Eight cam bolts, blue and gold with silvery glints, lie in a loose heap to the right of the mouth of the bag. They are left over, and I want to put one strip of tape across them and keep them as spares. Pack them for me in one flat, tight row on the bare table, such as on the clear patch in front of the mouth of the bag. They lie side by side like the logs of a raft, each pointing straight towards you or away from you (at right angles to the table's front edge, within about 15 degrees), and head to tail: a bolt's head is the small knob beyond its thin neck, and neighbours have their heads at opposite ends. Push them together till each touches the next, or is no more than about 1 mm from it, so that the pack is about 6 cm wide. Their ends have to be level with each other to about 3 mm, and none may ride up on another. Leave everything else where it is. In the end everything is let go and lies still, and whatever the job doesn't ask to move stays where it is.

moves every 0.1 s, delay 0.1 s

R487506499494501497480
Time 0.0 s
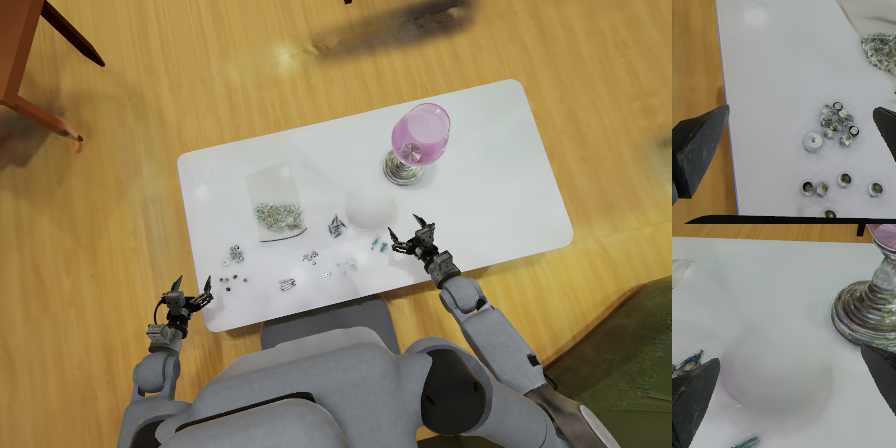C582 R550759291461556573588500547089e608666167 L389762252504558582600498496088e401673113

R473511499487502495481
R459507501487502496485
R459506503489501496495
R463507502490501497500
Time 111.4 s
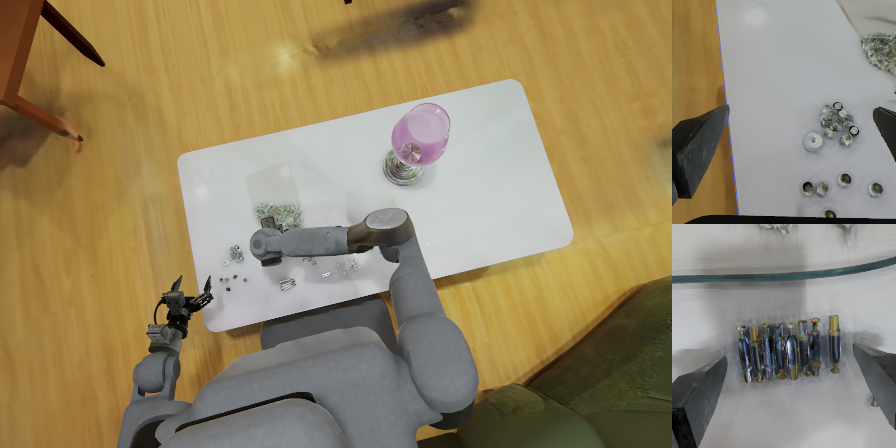C582 R452806270499600501597501522081e535695270 L389762252504558582600498496088e401673113

R499503500500500500478
R499501499500500500478
R499500499500500500483
R499500500500500500494
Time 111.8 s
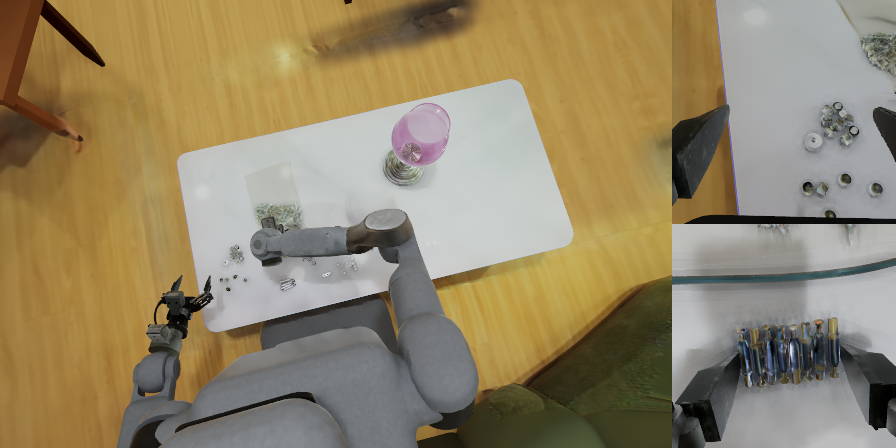C582 R452807270499600501598501522062e534695270 L389762252504558582600498496088e401673113

hold
hold
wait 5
R501501500500500500506
R501501500500500500506
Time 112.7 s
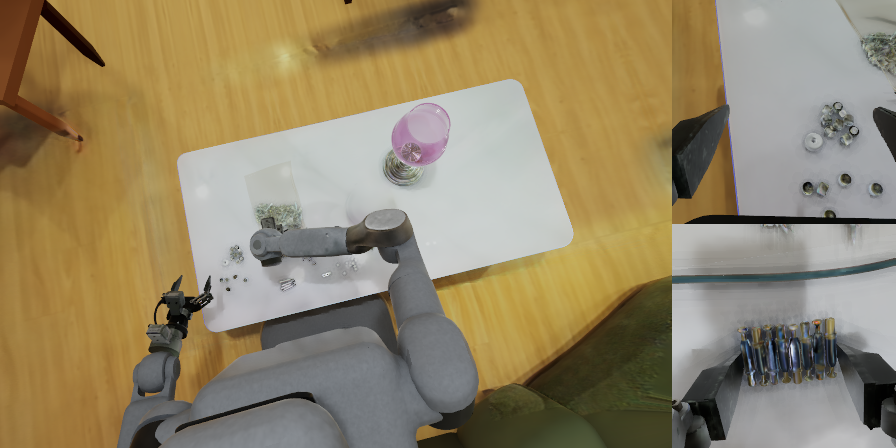C582 R452807270499600501598501522061e534695270 L389762252504558582600498496088e401673113

R500500500500500500505
hold
hold
hold
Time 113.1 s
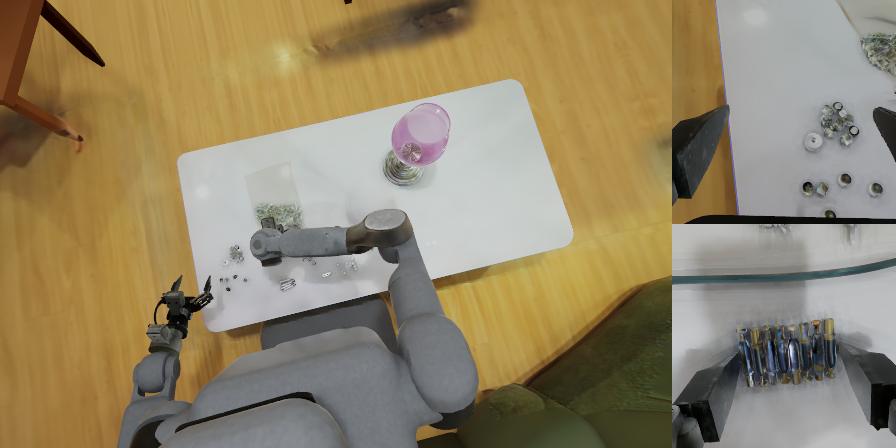C582 R452808270499600501598501522065e534695270 L389762252504558582600498496088e401673113

hold
R500495500
R500490500
R499481501500500500522
R499474502500500501522
R497469503500500501517
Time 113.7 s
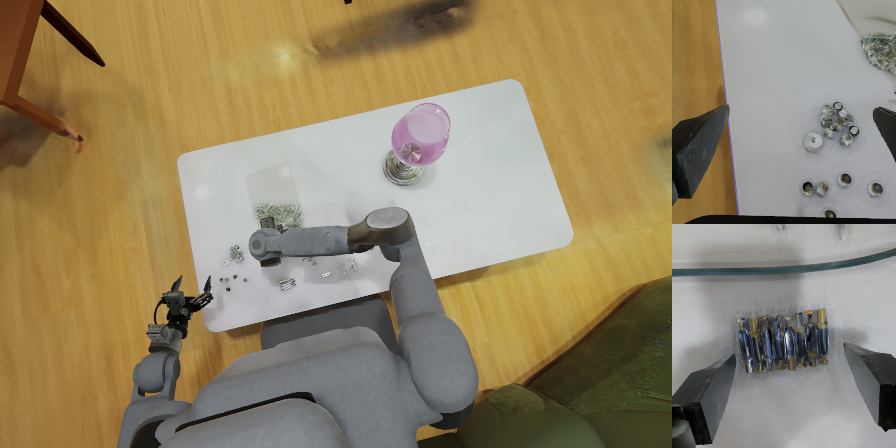C582 R452803269500600500597500522076e535694271 L389762252504558582600498496088e401673113

R498469503500500501506
R497480502
R499492502
R501499501
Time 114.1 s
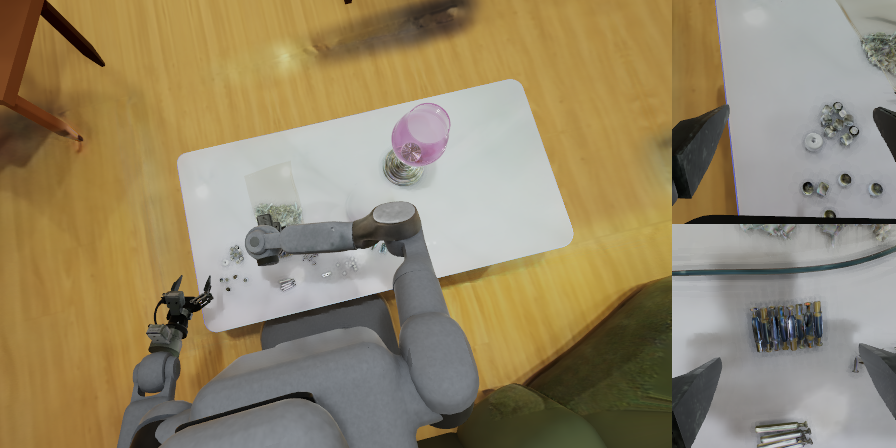C582 R452794270499600500597501523087e538692273 L389762252504558582600498496088e401673113

R500499501
hold
hold
hold
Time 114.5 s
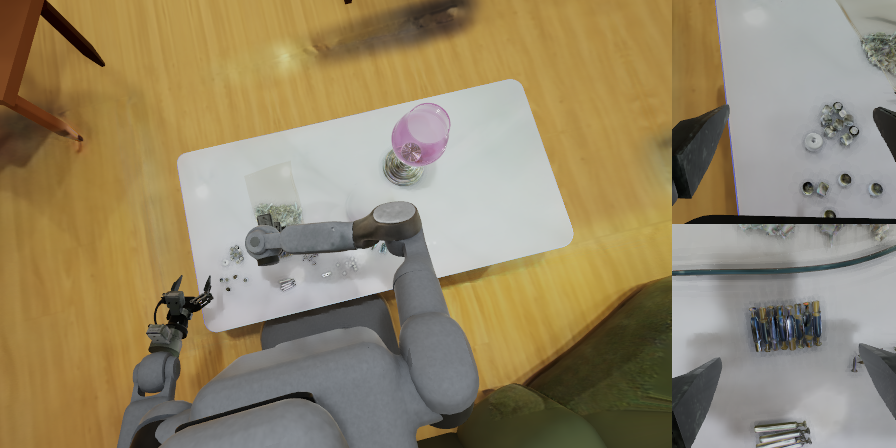C582 R452794270499600500597501523087e538692273 L389762252504558582600498496088e401673113

hold
hold
hold
hold
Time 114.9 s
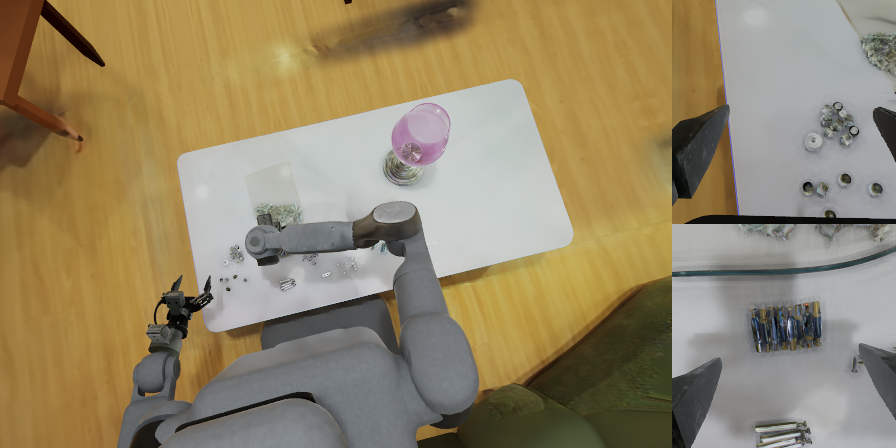C582 R452794270499600500597501522087e538692273 L389762252504558582600498496088e401673113

hold
hold
hold
hold
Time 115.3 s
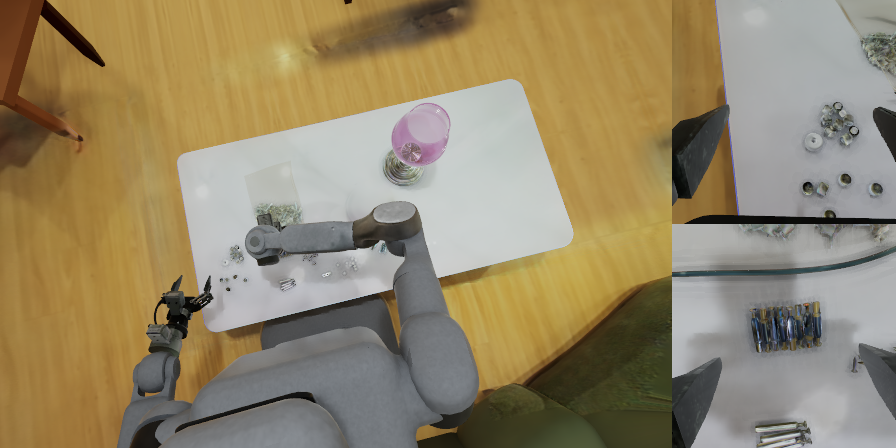C582 R452794270499600500597501522087e538692273 L389762252504558582600498496088e401673113

done
